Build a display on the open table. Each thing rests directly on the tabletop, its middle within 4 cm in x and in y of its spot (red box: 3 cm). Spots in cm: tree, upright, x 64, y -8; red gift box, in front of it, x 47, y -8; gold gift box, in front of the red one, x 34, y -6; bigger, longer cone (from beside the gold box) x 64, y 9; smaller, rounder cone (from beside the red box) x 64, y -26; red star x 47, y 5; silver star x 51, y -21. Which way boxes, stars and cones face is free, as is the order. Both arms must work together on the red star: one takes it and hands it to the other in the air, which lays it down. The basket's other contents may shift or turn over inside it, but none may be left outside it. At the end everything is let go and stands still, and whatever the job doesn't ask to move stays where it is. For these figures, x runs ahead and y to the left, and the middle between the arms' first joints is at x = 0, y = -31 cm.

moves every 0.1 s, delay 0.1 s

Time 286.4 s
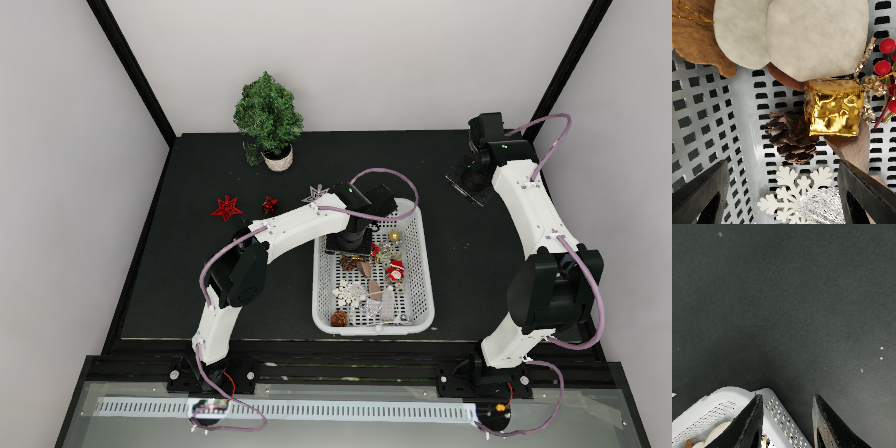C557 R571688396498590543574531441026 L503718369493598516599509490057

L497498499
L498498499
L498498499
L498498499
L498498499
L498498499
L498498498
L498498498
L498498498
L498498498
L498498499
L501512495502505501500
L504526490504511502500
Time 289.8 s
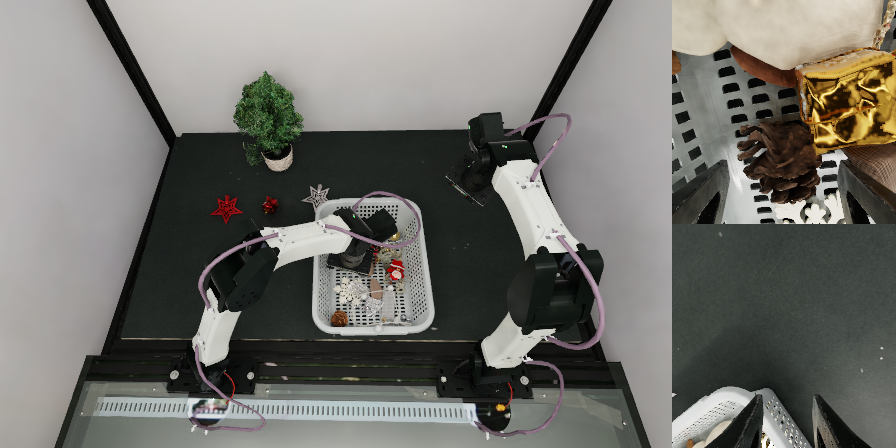C557 R571688396498590543574531441026 L503731367493597522597512480057

L502505502
L502504502
L502504502
L502503502
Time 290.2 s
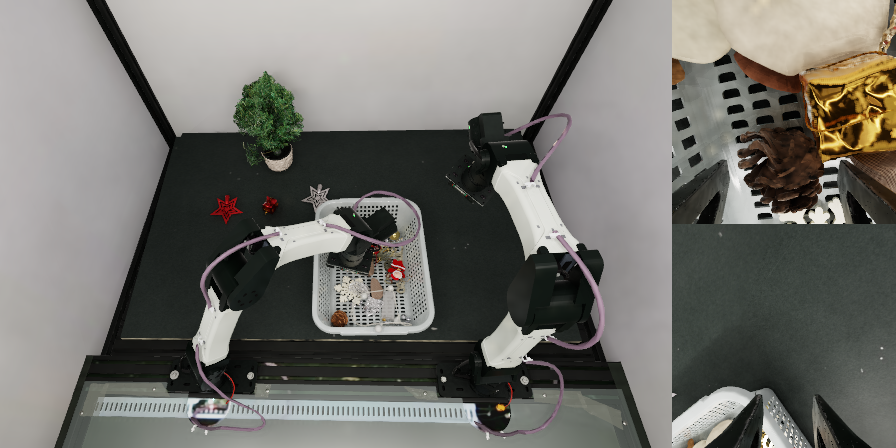C557 R571688396498590543574531441026 L503731368493597522597512480057

L502503502
L502503502
L502503502
L502503501
L501502501
L502502501
L502502501
L501502501
L502502501
L502502501
L502502501
L502502501
L502502501
L501502501
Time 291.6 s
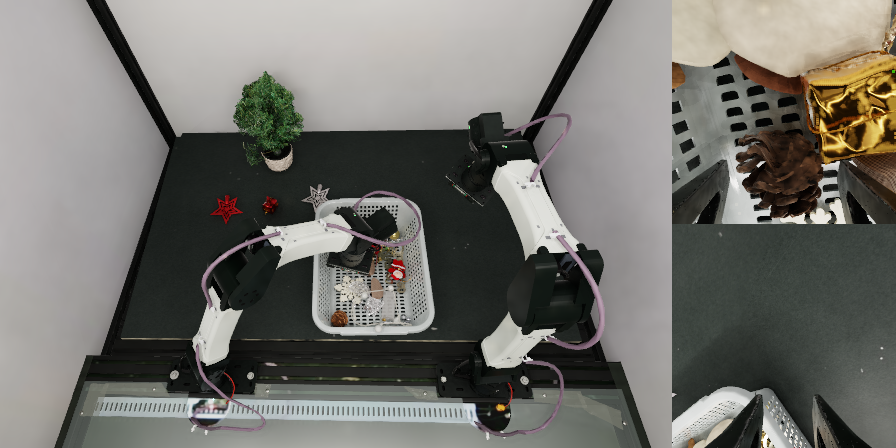C557 R571688396498590543574531441026 L503731368493597522597512479057

hold
hold
L502500500500500499495
L501500500500500499495
L501500500500500499492
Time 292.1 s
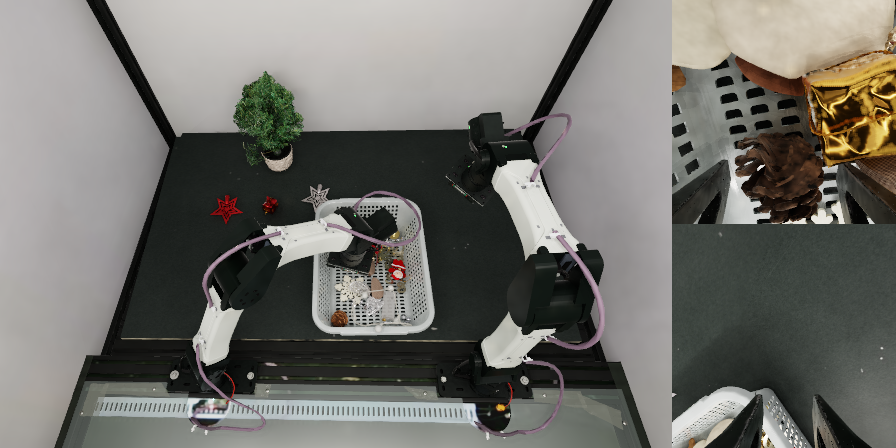C557 R571688396498590543574531441026 L503732368493597522597512479054

L501500499500500499492
L500501499500500500492
L500501499500500500492
L500500499500500500492
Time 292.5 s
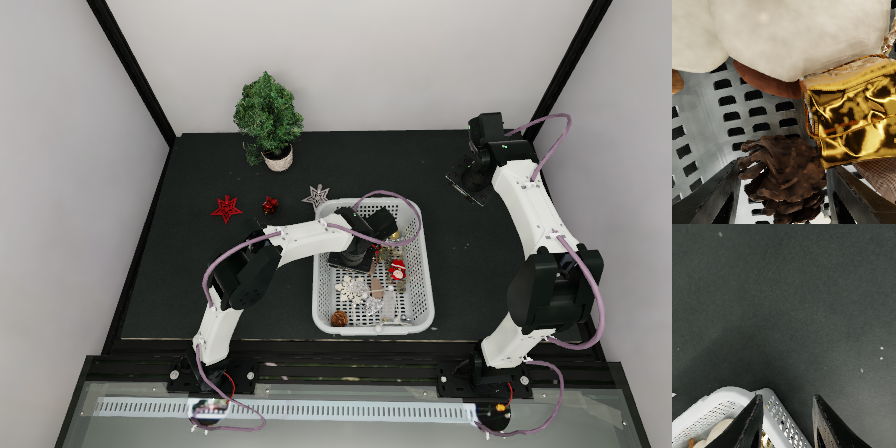C557 R571688396498590543574531441026 L504732368493597522597512479044

L500501499500500500492
L500500499500500500492
L500501499500500500495
L500501499500500500506
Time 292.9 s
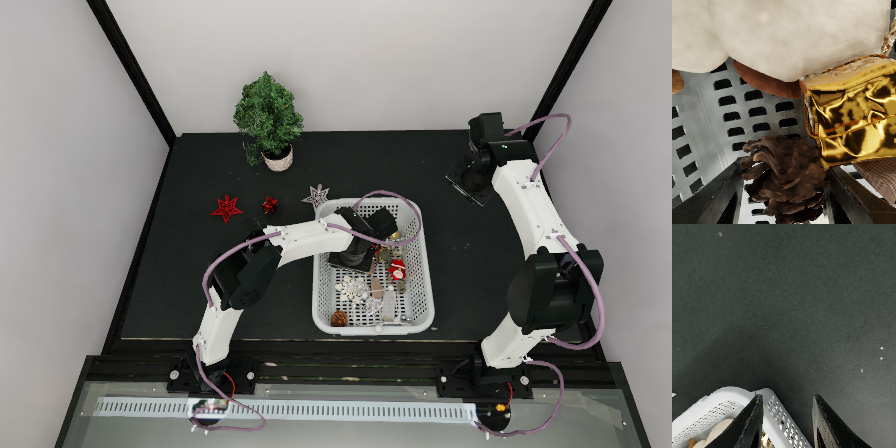C557 R571688396498590543574531441026 L504732368493597522597512479042

L500492499
L500484498
L501471498
L499462497
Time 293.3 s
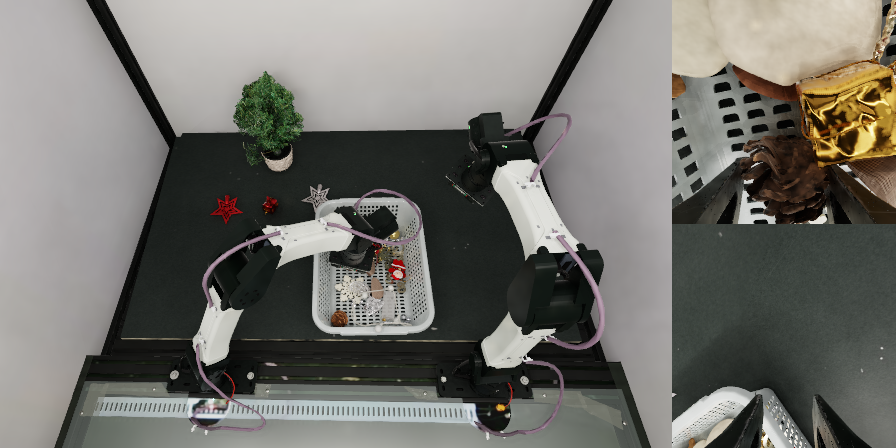C557 R571688396498590543574531441026 L505730369494597523597511479042

L498455495
L495452493
L494449492
L492449490
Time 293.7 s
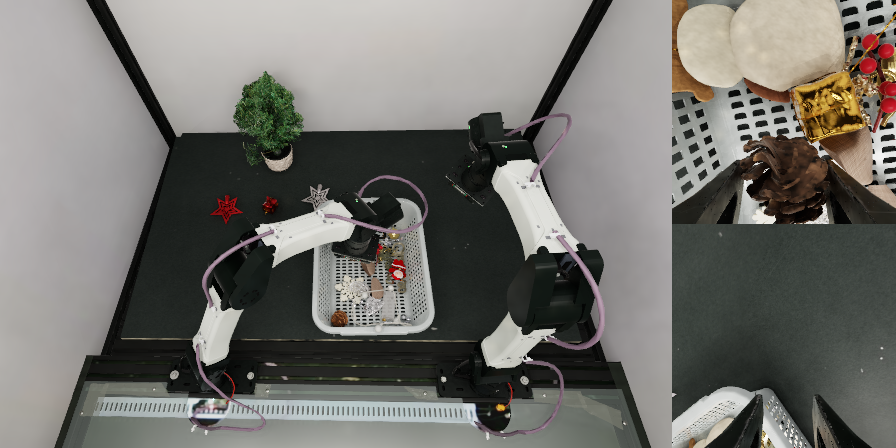C557 R571688396498590543574531441026 L507720371495597524597510479042

L491461490
L490476489498500503500
L489488488497500503500
L491491489
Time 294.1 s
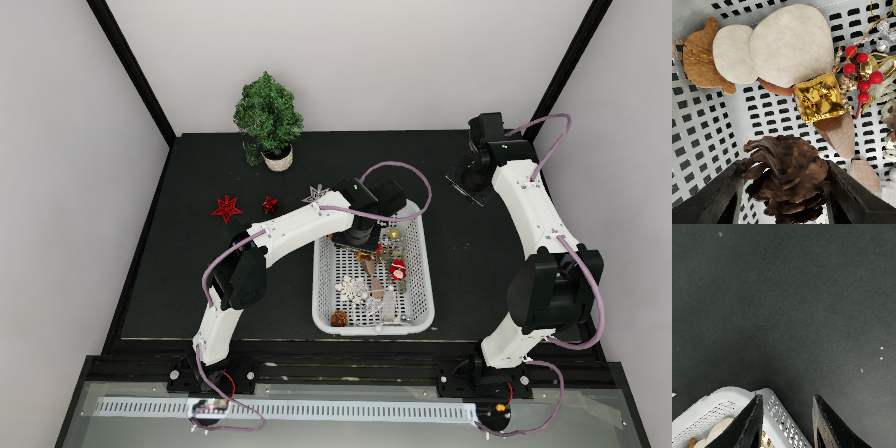C557 R571688396498590543574531441026 L507711371494597523597511479042

L494490492
L496490493
L496490493
L497490494
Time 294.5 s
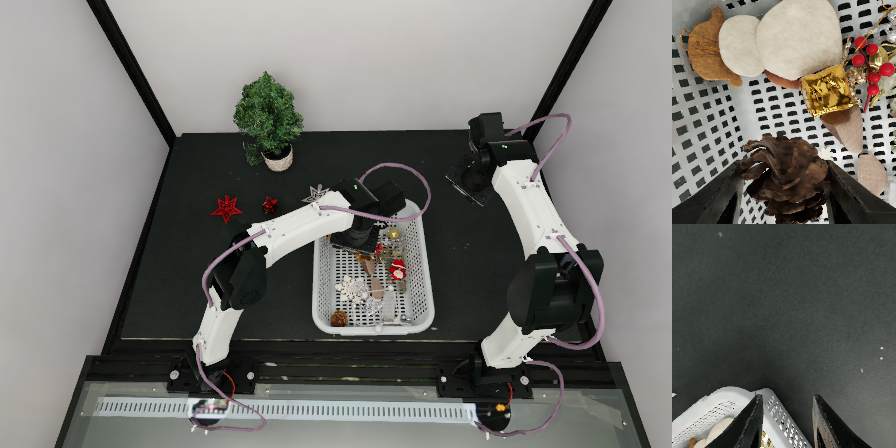C557 R571688396498590543574531441026 L506711370493597522597512479042

L497490494
L497490494
L497490494
L497490494
L497490494
L497490494
L499491495
L500491496
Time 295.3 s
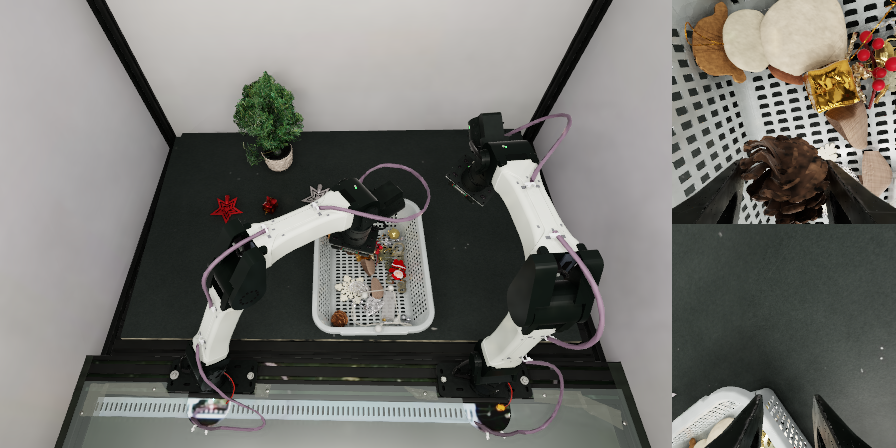C557 R571688396498590543574531441026 L505710369492597521597513479042

L500494497
L501495497
L501495497
L501495497
L501495498
L501495498
L501495497
L501495497
L501495497
L501495498
L501495498
L501496498
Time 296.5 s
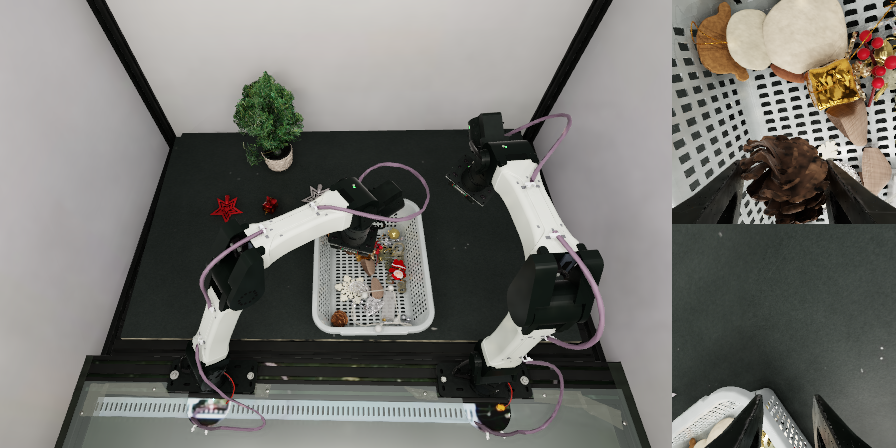C557 R571688396498590543574531441026 L505709369492597521597513479042

L501496498
L501497498
L501497498
L494481502503500496500
L486466506505500494500
L470455513508499492500
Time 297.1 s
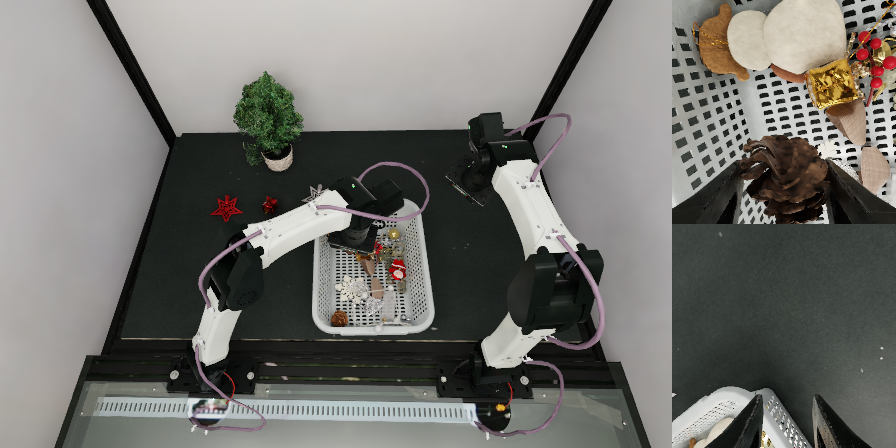C557 R571688396498590543574531441026 L505708369493597522597512479042

L453453520509497492500
L445472522507496496500
L449490522506497499500
L458504521504498500500
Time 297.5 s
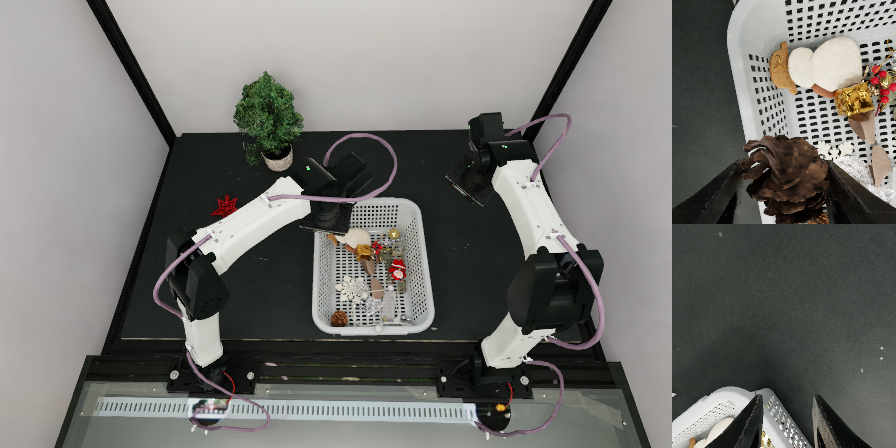C557 R571688396498590543574531441026 L491692374501595531599504485042

L475510517503500501500
L475509519504500500500
L473507521506500499500
L464507523506499498500
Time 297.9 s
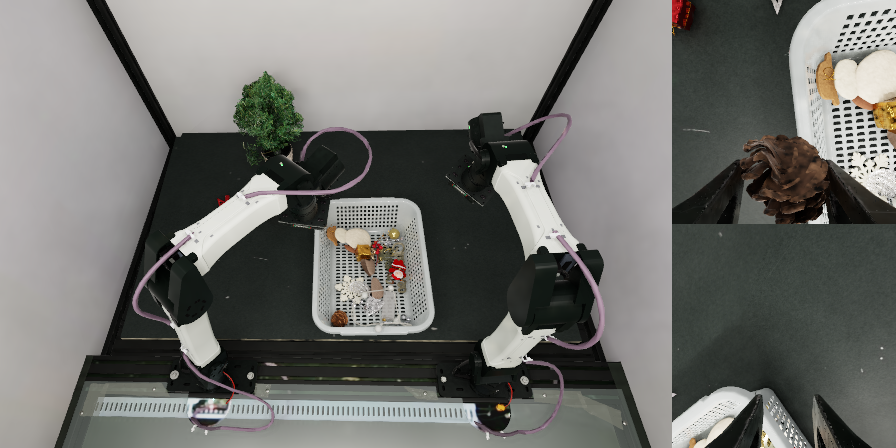C557 R571688396498590543574531441026 L480693378499595532599505488042

L473504520506499498500
L475505522506499498500
L476508523505500498500
L468512526505499498500
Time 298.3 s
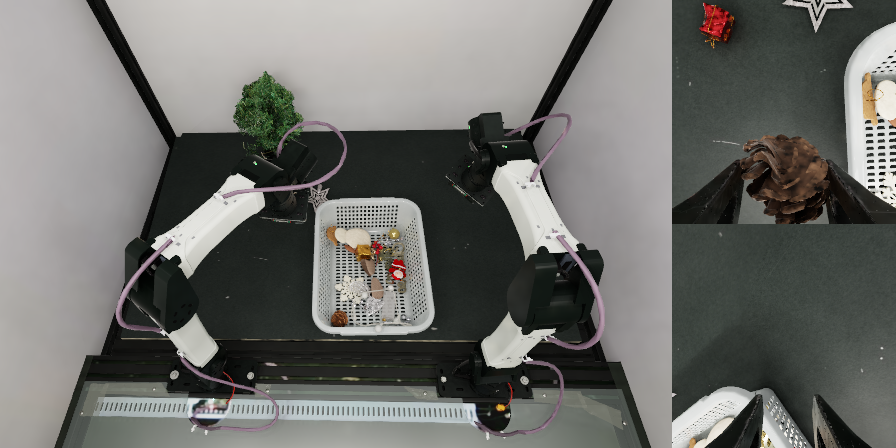C557 R571688396498590543574531441026 L469693383499593536600505492042

L473510522504499498500
L474508523505500498500
L476507524506501498500
L469510527506500498500
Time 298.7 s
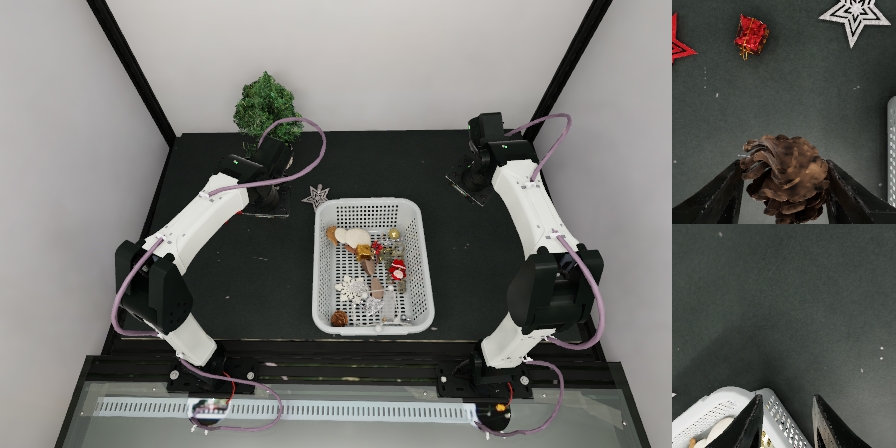C557 R571688396498590543574531441026 L459695388498592538600504496042

L474509523505500498500
L475509524505500498500
L477509525506501498500
L470511529506500497500
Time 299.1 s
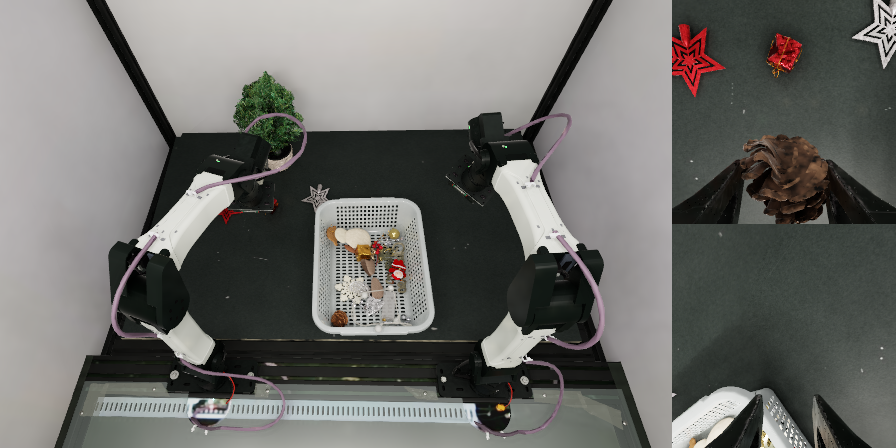C557 R571688396498590543574531441026 L449696393497591541600504499042

L475511524505500498500
L475512525505501498500
L476514526505501499500
L470518530504500498500
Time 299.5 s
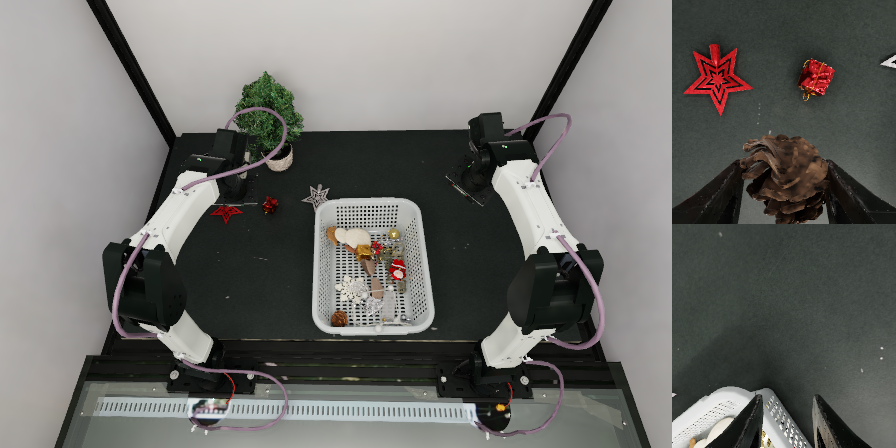C557 R571688396498590543574531441026 L439697399497589545600502502042

L474518526503500499500
L474521527503500499500
L475520529503501499500
L469520533504500498500
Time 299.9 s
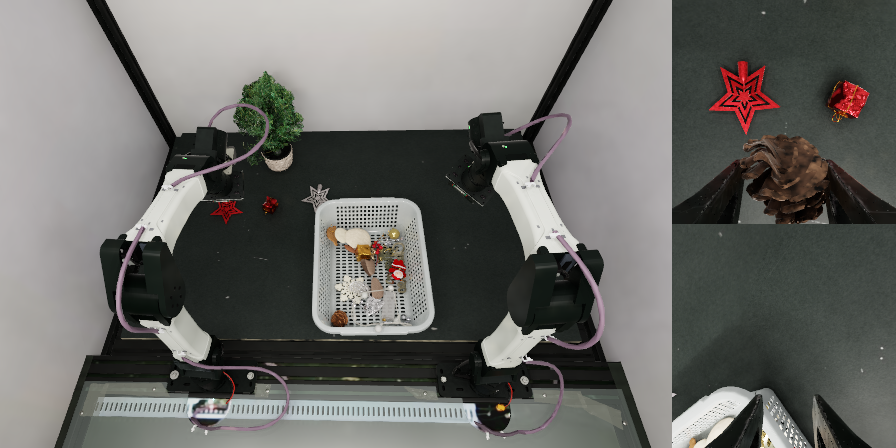C557 R571688396498590543574531441026 L430698404496588547600502505042

L474518528504500499500
L476515533505500498500
L478510538507501498500
L473512544508500498500
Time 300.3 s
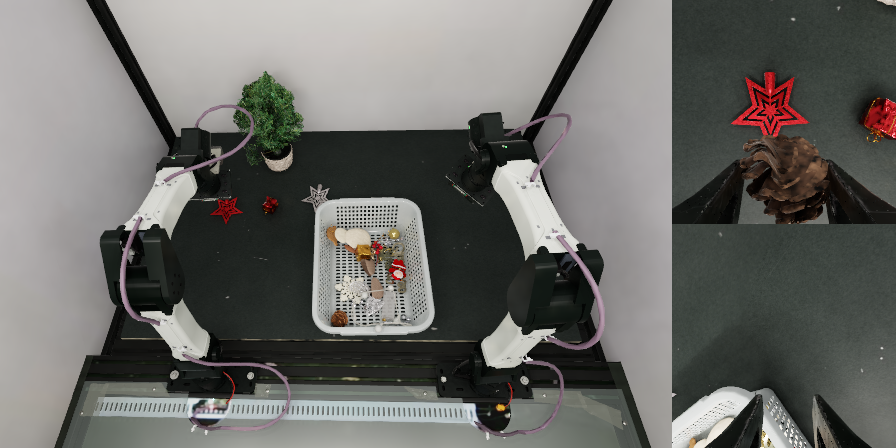C557 R571688396498590543574531441026 L420703409495588547600501508042

L475512537507499499500
L478514539507500499500
L482512543507501499500
L479513552508501499500
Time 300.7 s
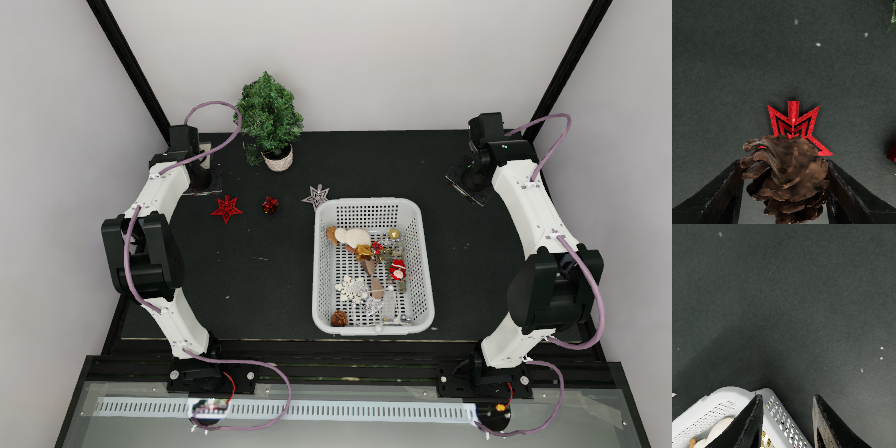C557 R571688396498590543574531441026 L413706417495587549599500511042

L482513542507501499500
L485516541506502499500
L489516544506503499500
L490516554507503499500
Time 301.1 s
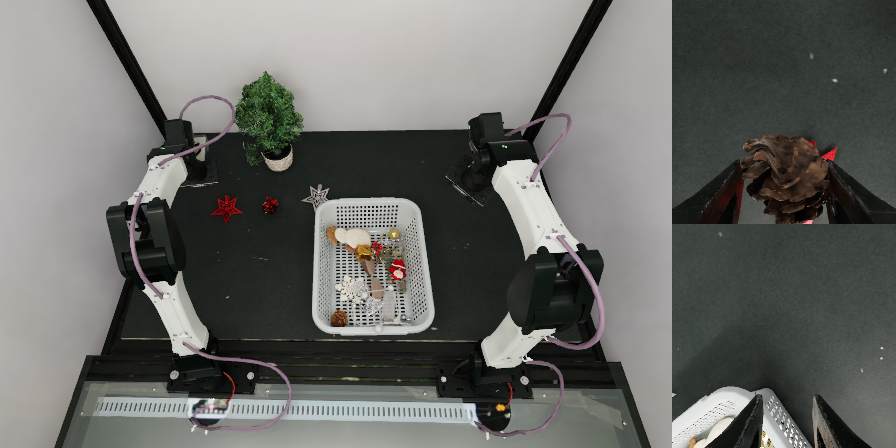C557 R571688396498590543574531441026 L407709427495585552599499512042

L491517543506503500500
L493521541505502500500
L495520542505503500500
L495519553507503500500
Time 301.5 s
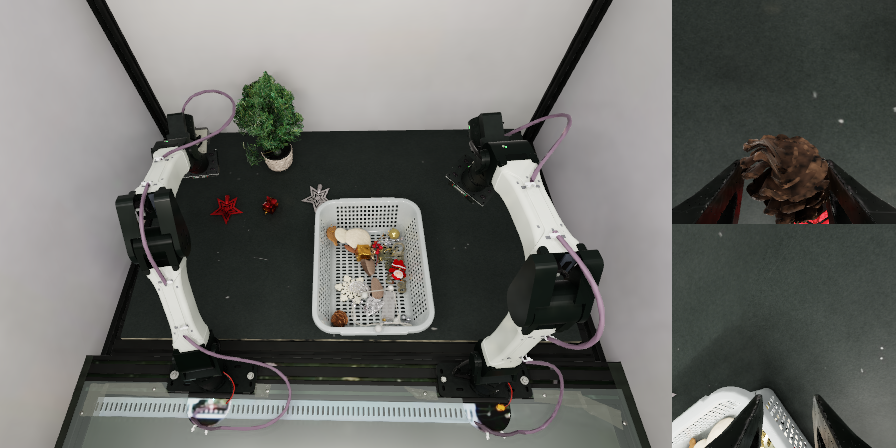C557 R571688396498590543574531441026 L405713438496584554599499510042

L496519541505503499500
L498528535503502499500
L499530530502502499500
L499530532503502499500
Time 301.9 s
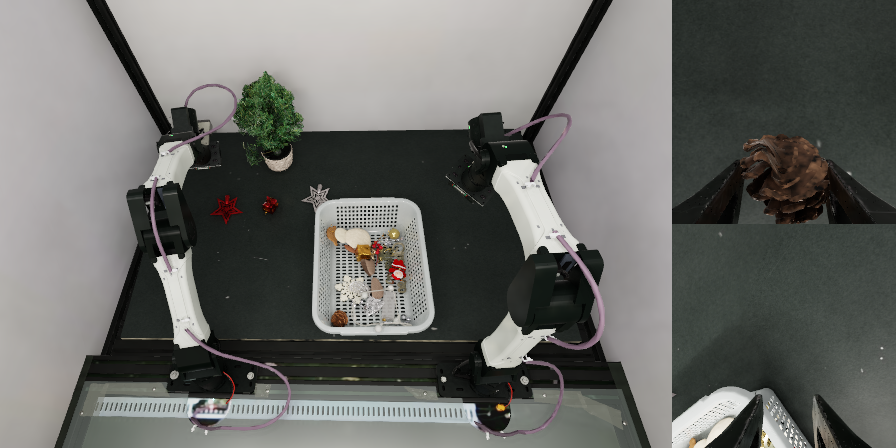C557 R571688396498590543574531441026 L404716449496582558600499509042

L500532529502502499500
L501528521502502499500
L502525517502502499500
L503522513502502499500
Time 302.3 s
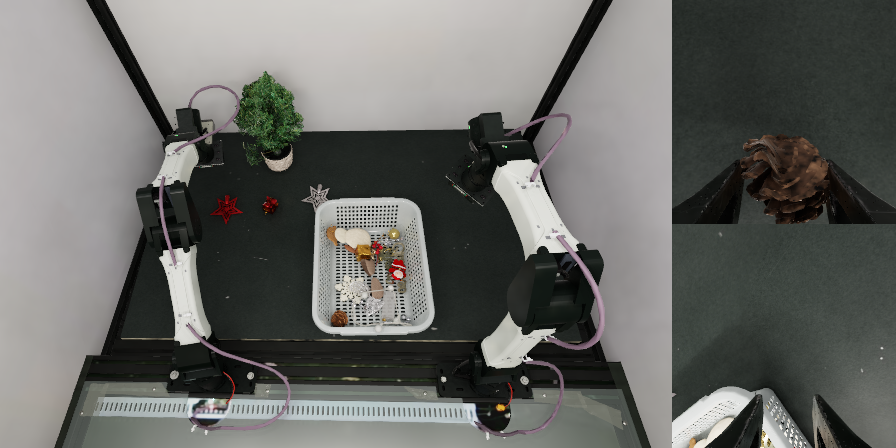C557 R571688396498590543574531441026 L403723456496581558600499509042

L503520514503502499500
L503520515503502499500
L503520515503502499500
L503519515504502499500
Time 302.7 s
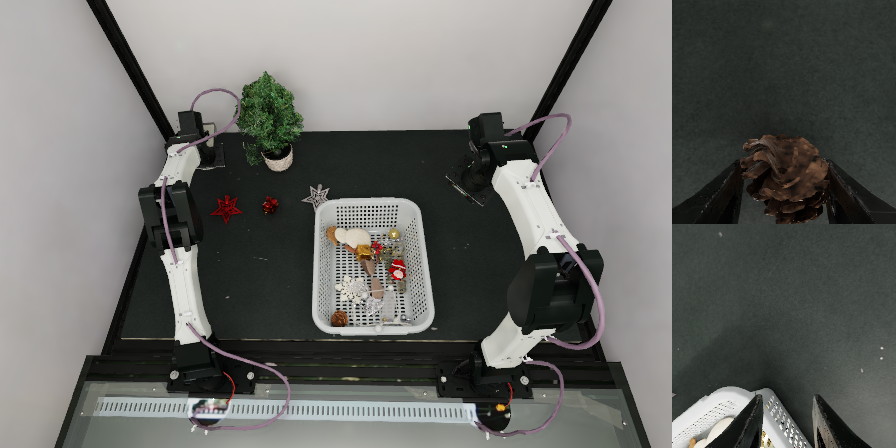C557 R571688396498590543574531441026 L403726456496582557600498509042

L503519515504502499500
L503518514504502499500
L503517513503502499500
L503515512503502499500
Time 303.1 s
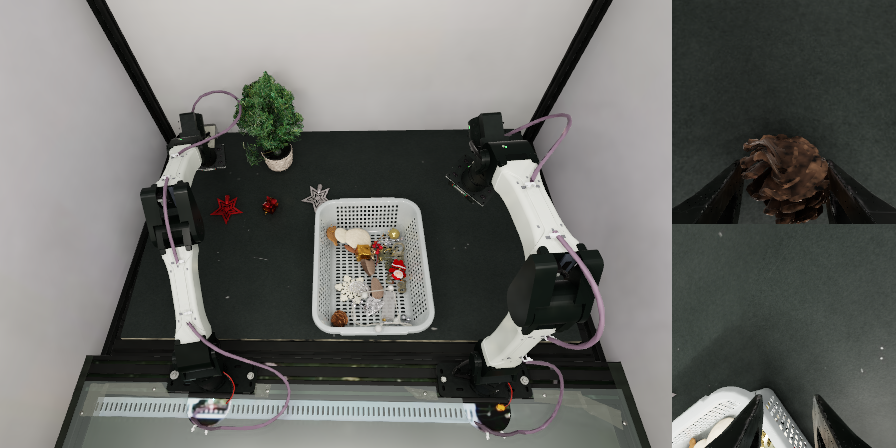C557 R571688396498590543574531441026 L403729457496582557600498509042

L503511512504502500500
L504510511504502500500
L504510511504502500500
L503511510503502499500
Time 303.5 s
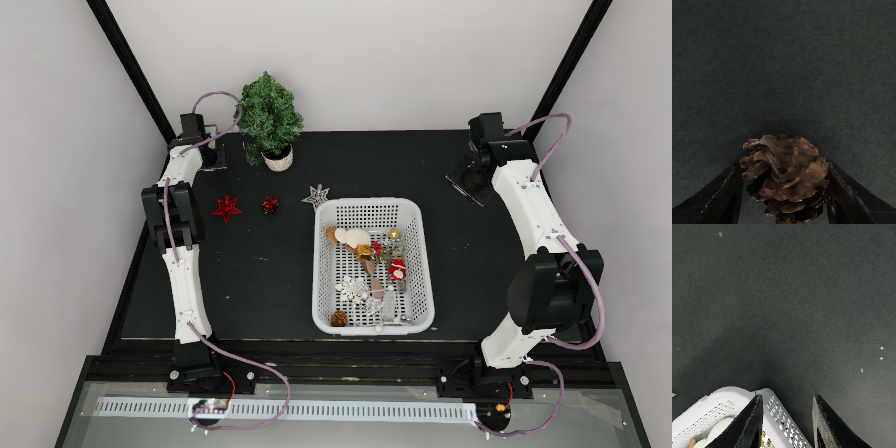C557 R571688396498590543574531441026 L403729458496582557600498509042

L502511509503502499500
L502511509503502499500
L504511509503502499500
L504511509503502500500
L503511509503502500500
L503511509503502500500
L502511509503502500500
L503511509503502500500
L503511509503502500500
L503511509503502500500
L503511509503502500500
L503511509503502500500
L502511508
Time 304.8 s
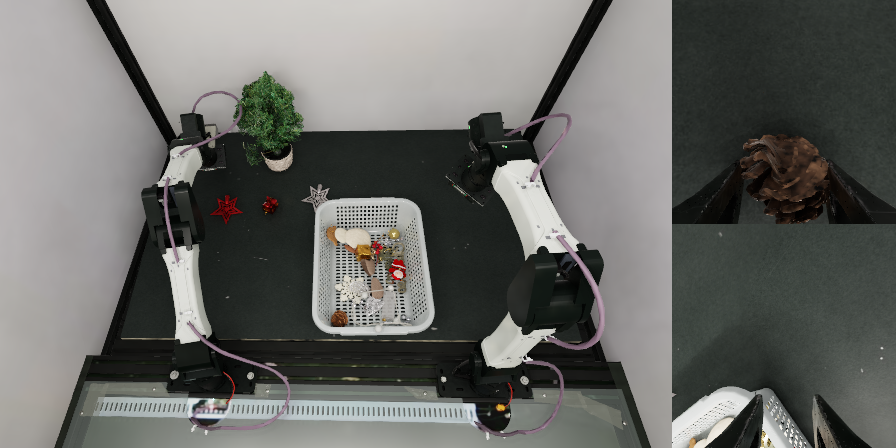C557 R571688396498590543574531441026 L403729459496581559600498509042

L502511505
L501507502
L502502501
hold
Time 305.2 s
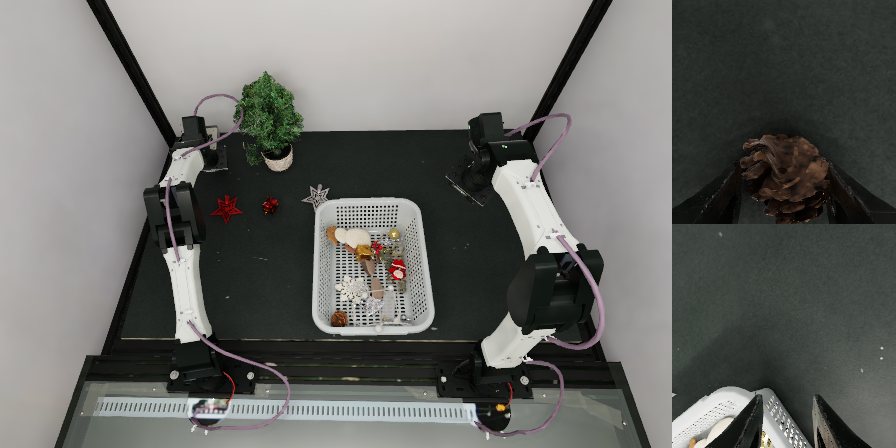C557 R571688396498590543574531441026 L403732460497580560600498508042

hold
L501502499
L501502499499500499519
L501502499499500499519
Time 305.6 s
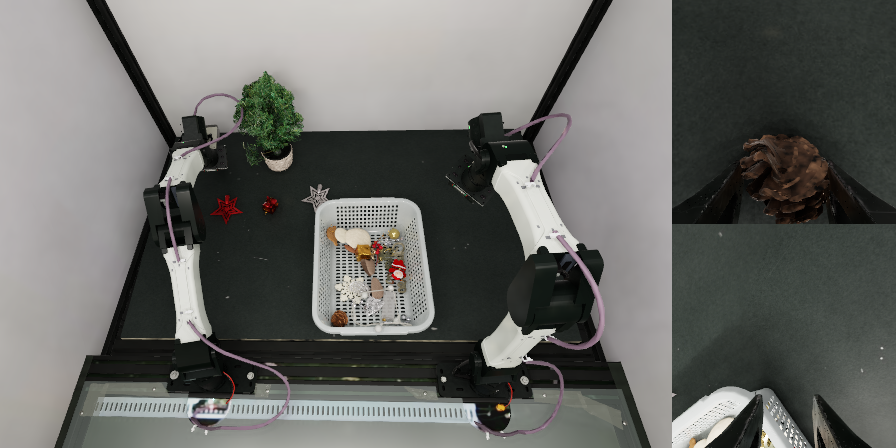C557 R571688396498590543574531441026 L403731461497580560600498508044

L501502499499500499514
L501502499
L501503499
L500502499
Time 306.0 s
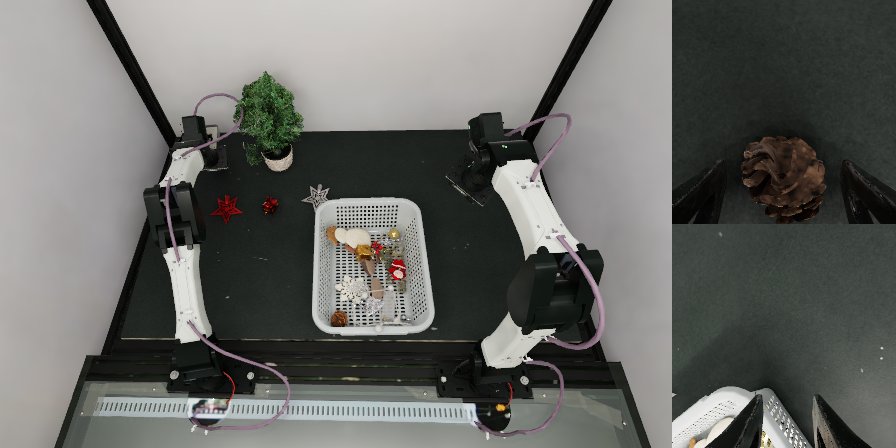C557 R571688396498590543574531441026 L403731461497580560600498507060

L500485500502500500500
L500469501505500501500
L502450494507500501500
L504432487509500501500
L506429475507500501500
L508430469506500501500
L509444463503500501500
